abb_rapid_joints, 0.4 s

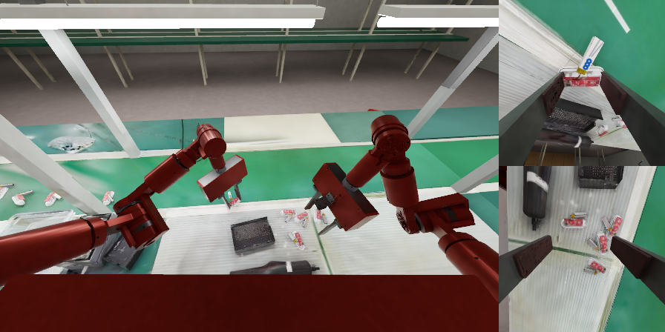R joints 154 -76 -118 -99 74 134 -40, 349 -213 109, -6 22 -97, 97 26 0, 80. L joints -132 -109 139 -76 -34 109 -106, 451 55 41, -10 -19 -98, 69 -73 7, 48. Torso joints 590. Base. Head 0 48. Camera 111 0 612, 68 -1 -74, 0 -100 1
T_ROB_R: MoveAbsJ [154.4,-75.7,-118.1,-98.9,74.0,133.8,-39.8], vmax, fine, tool0;
T_ROB_R: g_MoveTo 80.1;
T_ROB_L: MoveAbsJ [-132.4,-109.4,139.1,-75.7,-34.1,109.1,-106.5], vmax, fine, tool0;
T_ROB_L: g_MoveTo 47.6;
Set_torso [589.5];
Set_base [0.0,0.0,0.0];
Set_head [0.0,48.0];

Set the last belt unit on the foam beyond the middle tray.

T_ROB_R: g_MoveTo 79.7;
T_ROB_L: MoveAbsJ [-132.3,-111.4,140.9,-74.8,-36.3,106.9,-119.6], vmax, fine, tool0;
T_ROB_L: g_MoveTo 32.7;
